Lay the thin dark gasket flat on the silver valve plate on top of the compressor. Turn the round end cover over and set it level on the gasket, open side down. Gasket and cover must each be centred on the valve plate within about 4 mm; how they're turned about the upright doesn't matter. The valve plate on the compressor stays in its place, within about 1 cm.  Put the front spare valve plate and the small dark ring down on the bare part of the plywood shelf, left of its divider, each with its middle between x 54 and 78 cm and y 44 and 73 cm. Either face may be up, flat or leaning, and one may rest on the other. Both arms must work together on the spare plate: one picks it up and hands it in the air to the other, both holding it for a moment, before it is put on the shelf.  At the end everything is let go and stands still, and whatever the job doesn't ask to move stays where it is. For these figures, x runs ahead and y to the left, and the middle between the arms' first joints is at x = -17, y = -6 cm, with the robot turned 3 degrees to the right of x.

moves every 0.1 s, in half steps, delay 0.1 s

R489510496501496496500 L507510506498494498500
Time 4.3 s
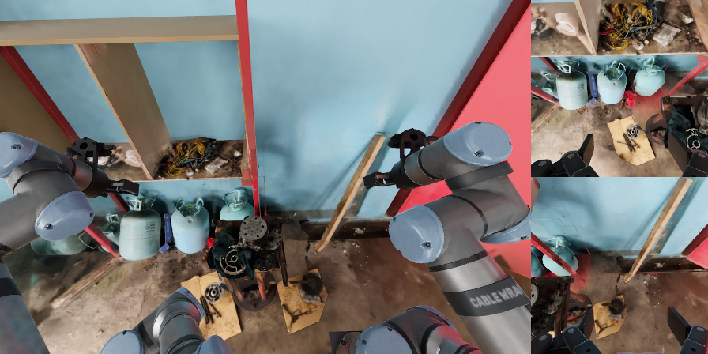C545 R582624361499587549600501501087 L388624357498588547600501503087

R479518492502490492500 L514520511497488497500
R451542479501478484491 L531546527493472492500
R429564469503468476491 L547570541490458490500
R399588456505454466482 L566598557487440485491
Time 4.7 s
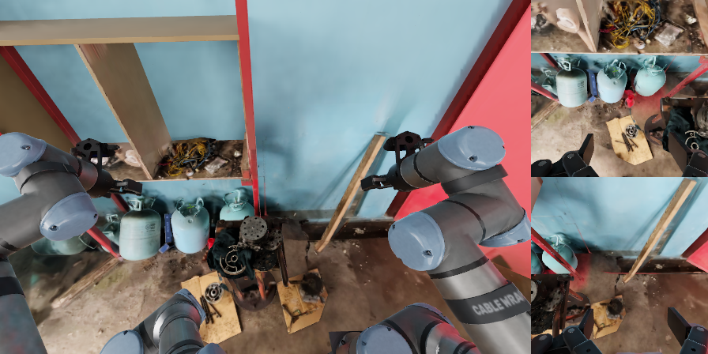C545 R579626360499587549600498505087 L390627359497589546600499508087

R376608447507442459482 L582620568483426482491
R361622442508436453478 L594636577482418480487
R352630438509430449483 L601644581480412477487
R348634437509428449478 L605650584480410477487
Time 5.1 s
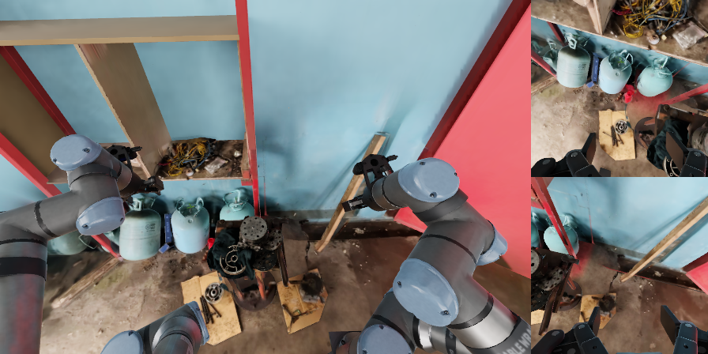C545 R565638354502586551595482526072 L399640366492592538593494536081

R346634437509428447483 L607652584480408477492
R344634436509426447478 L607654584480408477489
R344634436509426447482 L609654584480406477491
R344634436509426447477 L609652584480406477489
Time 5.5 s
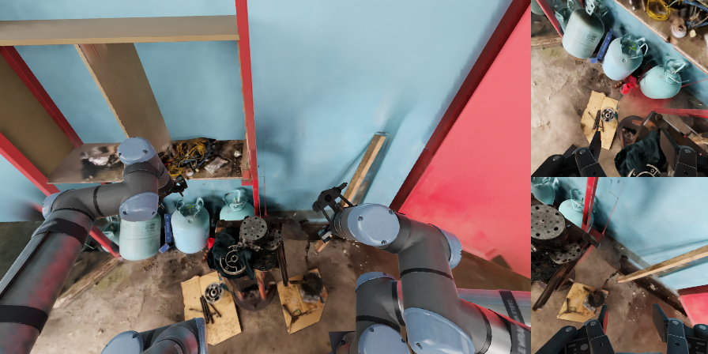C545 R547654347505584554576462552055 L411658376489596526572490568071

R344636434509426447482 L609652584478406477491
R342638434509428447478 L609652584478408477489
R343638432509428447482 L608652586478408477492
R346642437511434449480 L601654581480414479489
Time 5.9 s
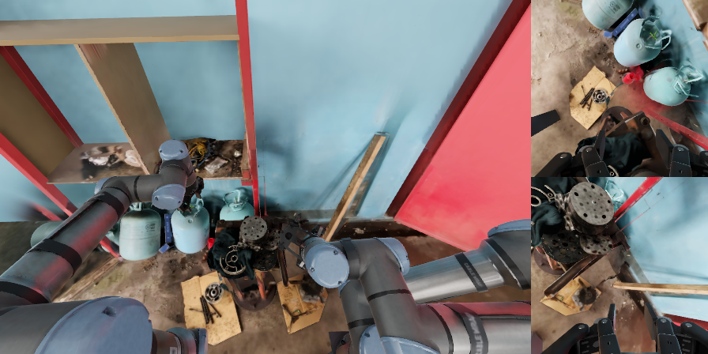C545 R527671339506580559547445569036 L424677387491599513539491592062

R349644441512438452485 L596656576482418480491
R357652453519450461484 L579664562485434485489
R362660465523462468489 L563668550486446487491
R378656478527476479490 L542664533492464490490
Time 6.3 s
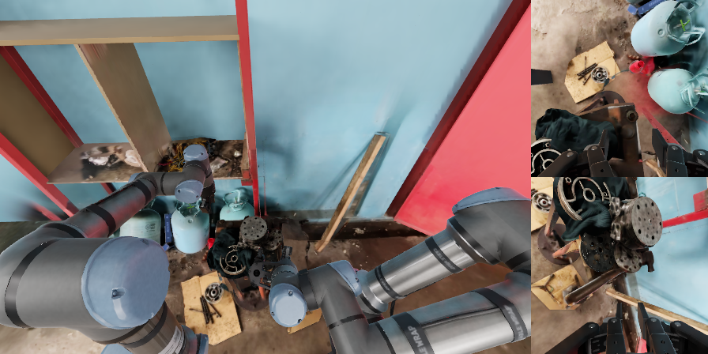C545 R508688332505576565516435574020 L435695396497600503506497600054

R392650489528486485494 L526656520495478495493
R415624496524492491495 L514628509497488497493
R437600499519496496500 L507602504498494498495
R459566499515498497500 L504568501
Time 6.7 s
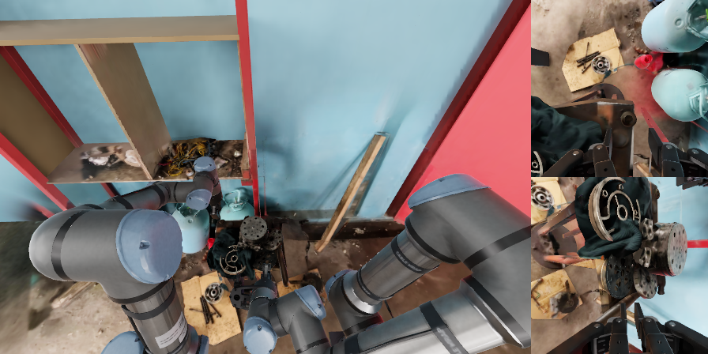C545 R495705330505568573505427568013 L439714399500600500494500600046

R477540501508500500500 L502542500
R487522501 L502524500
R494510501 L500512500
R498506500 L500506500
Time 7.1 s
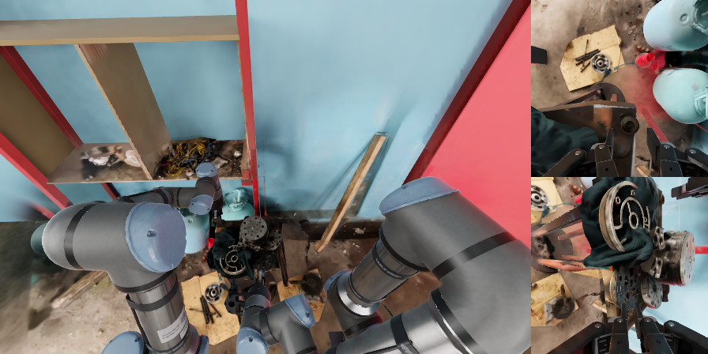C545 R491711330505565576505424564012 L439720399500600500493500600043

hold
hold
hold
hold
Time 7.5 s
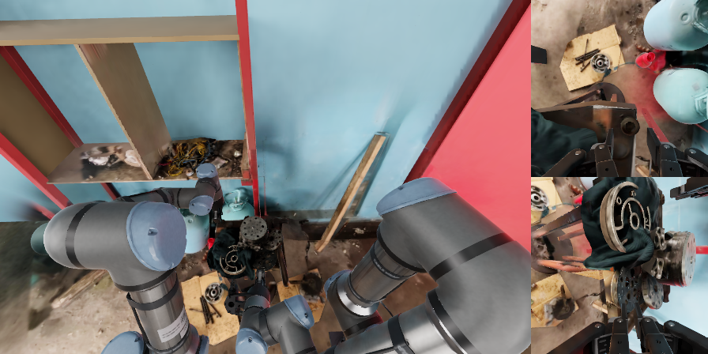C545 R491712330505564576505423564012 L439721399500600500493500600043

hold
R500506502509498498500 L500506500
R500512502519498498500 L500512500
R501526504542496497500 L502524502
R501540506560494496500 L502536502
R501550515575492495500 L502542502
R501558523583490495500 L502546502
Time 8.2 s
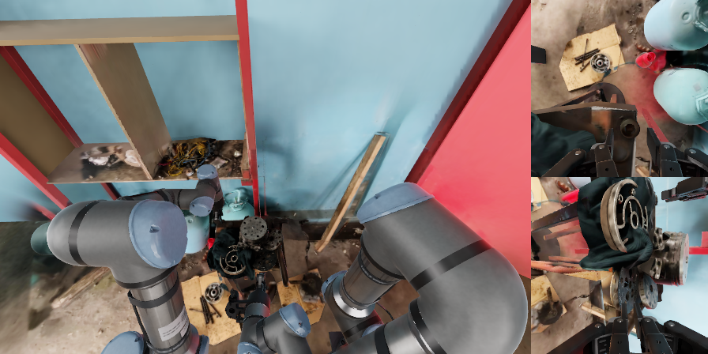C545 R491715331506553585503415552012 L439723399500600500493500600043

R501554535570490497500 L502538502
R497548544556490498500 L502530500
R498536547537492498500 L502520500500500500495
R498526549521496498500 L502512500500500500495
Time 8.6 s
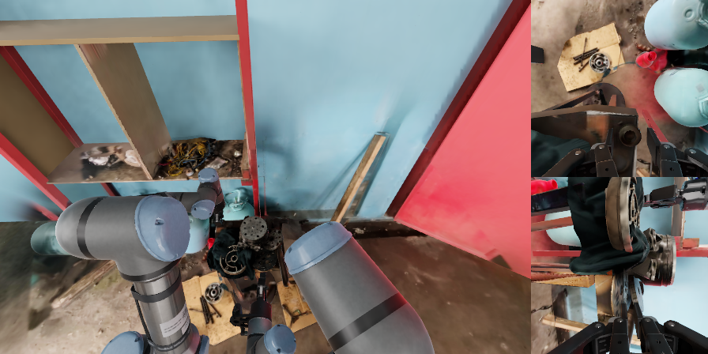C545 R491721334503525597500403525012 L439728399500600500493500600043

R499518541513498499500 L502506500500500500470
R499512533 L502502500500500500470
R500506520502500500488 L502502498500500500472
R499504512500500500488 L500500498500500500475
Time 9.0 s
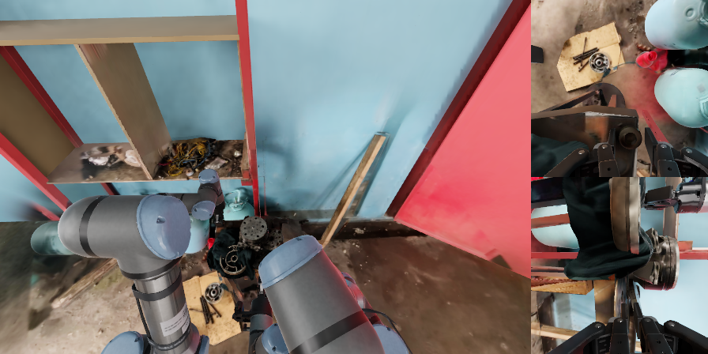C545 R491724339502518598499402518012 L440729399500600500493500600034

R499502506500500500488 L500500500500500500483
R499500504 L500500498500500500486
R500500502500500500494 L500500498500500500486
L500500498500500500486
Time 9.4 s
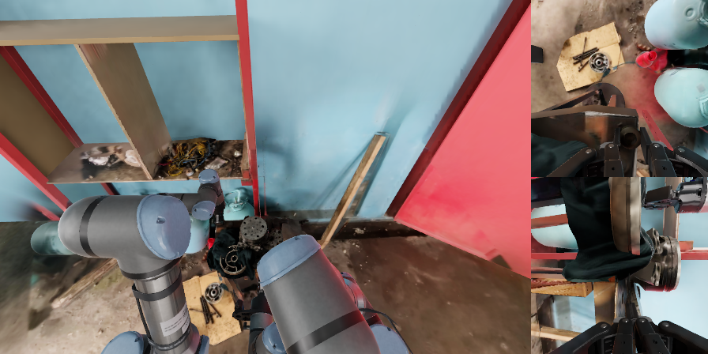C545 R491724340502518598500402518002 L440729399500600500493500600027

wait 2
R501498496 L500488498
R500496490 L500476498
R502490472 L486452497500504500490
R501484455 L473426500
R504468435 L434404500500512500490
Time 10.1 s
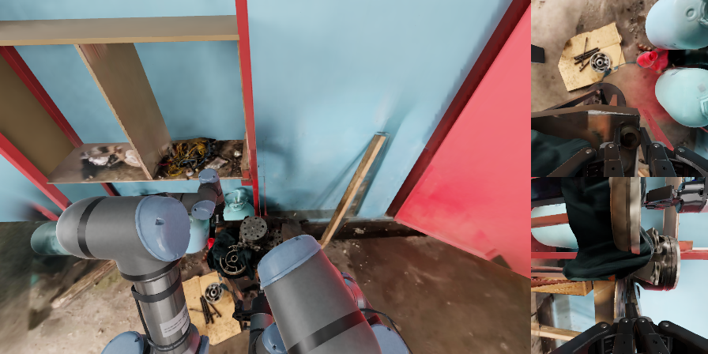C545 R491724339502518598499402518002 L440727399500600500493500600027

R504452421 L400390497500516500490
R508422424496500501498 L354386494500522500490
R511394431491500502498 L320388492502528500490
R506370464489500502498 L294390489502532500490
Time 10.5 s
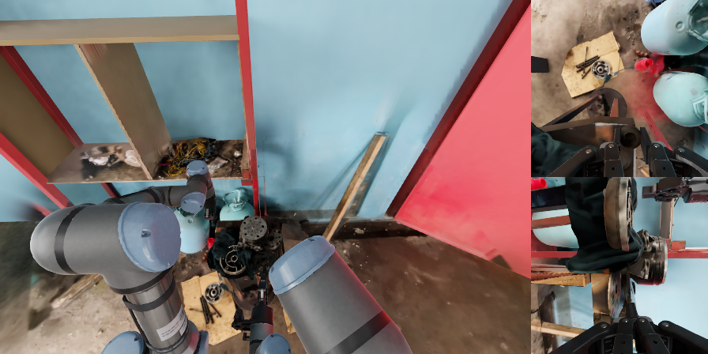C545 R492718331502518598499402518002 L429715399500600499499501600027

R500352498487500501498 L280392488502534500490
R485362544491504502498 L270394486502536500490
R470376582496506501498 L266394485500536500490
R454408619500510502498 L264396487500536500490
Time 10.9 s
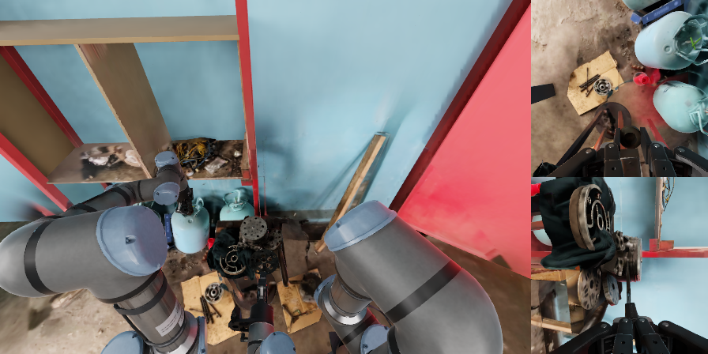C545 R492703330502522597500403522002 L403703398500600500513500599027

R441434643504514501498 L264396487500536500490
R437464654508516500498 L264400497500532502490
R435484660508518500498 L266404505502530502490
R449500645508516500498 L267412526502522502490
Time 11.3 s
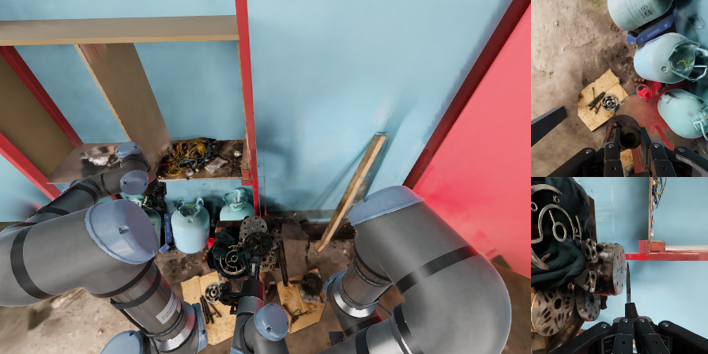C545 R485694345507522597501402522002 L375691397500600500527500596027

R460510631506514499498 L268422545500516500490
R475512599506508501498 L269432565500510500490
R487512573504506501498 L270438582500506500490
R492508545 L273450597
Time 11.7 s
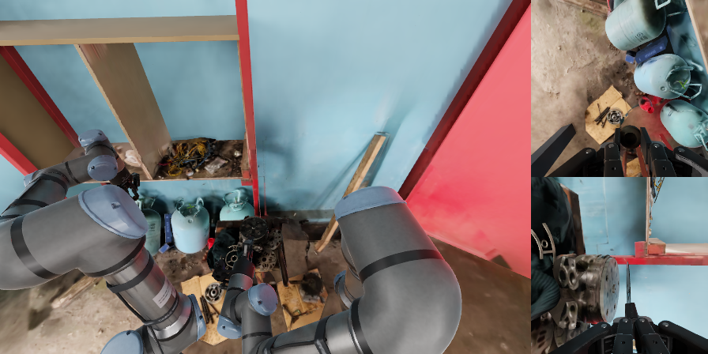C545 R480695361513519597502402519002 L348682402500600500535500594027

R497506526 L277458606
R497504514 L285472618
R499502506 L291484627
L307500627
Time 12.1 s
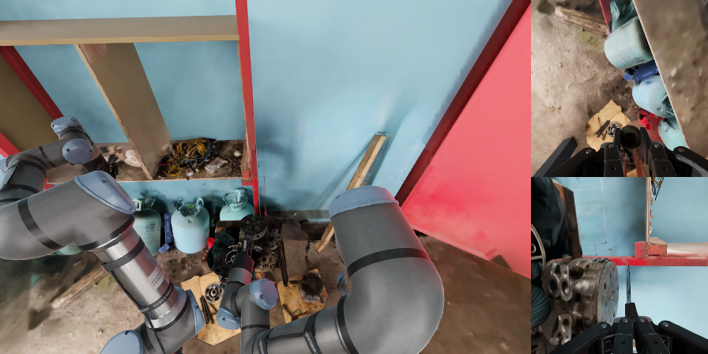C545 R479695365514518597502402518002 L321677415500600500536500593027

L322514626
L352528608
L377538590
L413538563
